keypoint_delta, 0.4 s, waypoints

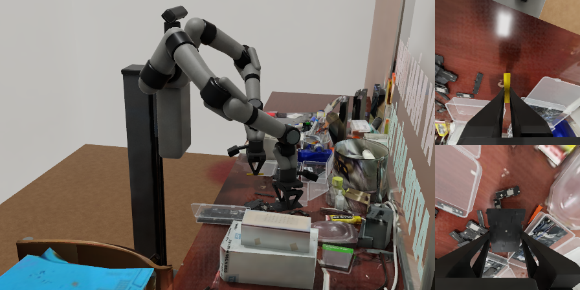R 237 773 1532, 0 100 0, 37 0 -93, 57. L 149 763 1783, 1 100 0, -5 0 100, 9. Base. Camera 824, 0 34 94, 100 0 0

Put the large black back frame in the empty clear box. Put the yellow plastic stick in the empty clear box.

R500500500502500495498501506 L624497469495501495506501508 B500500500
